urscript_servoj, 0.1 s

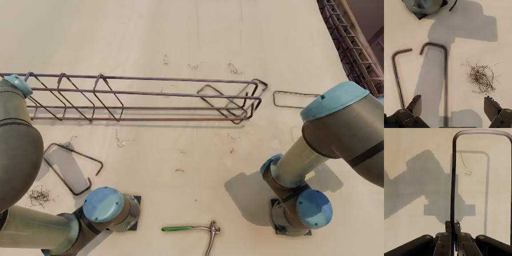R joints 31 -92 123 -114 -86 33, 329 -603 109, 1 13 -99, 100 -4 0, 6. L joints 133 -89 109 -88 -90 -7, 174 698 172, -29 -26 -92, -77 64 6, 87. Camera -125 33 956, 49 3 -87, 2 -100 -2
servoj([0.5441, -1.6130, 2.1479, -1.9984, -1.5045, 0.5839]) # right
rq_move(238) # right
servoj([2.3241, -1.5448, 1.8977, -1.5287, -1.5714, -0.1231]) # left
rq_move(2) # left

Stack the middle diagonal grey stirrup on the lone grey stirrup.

servoj([0.7596, -1.4040, 1.8922, -1.9761, -1.4646, 0.8522]) # right
rq_move(255) # right
rq_move(1) # left
